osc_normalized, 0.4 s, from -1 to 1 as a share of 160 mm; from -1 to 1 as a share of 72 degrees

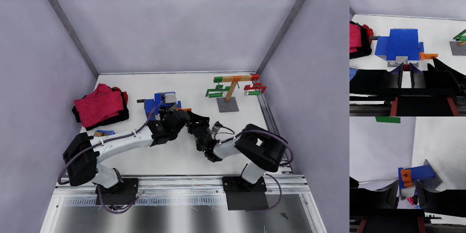R 320 -54 131, 98 7 -17, -17 -1 -98, 50. L 300 50 186, 91 6 -40, 7 -100 0, 18. Camera -114 14 860, 51 1 -86, -1 -100 -2

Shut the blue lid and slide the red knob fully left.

[0.000, 0.000, 0.000, 0.000, 0.000, 0.000, -0.17, -0.004, 0.064, 0.005, 0.001, 0.002, -0.001, 1.00]
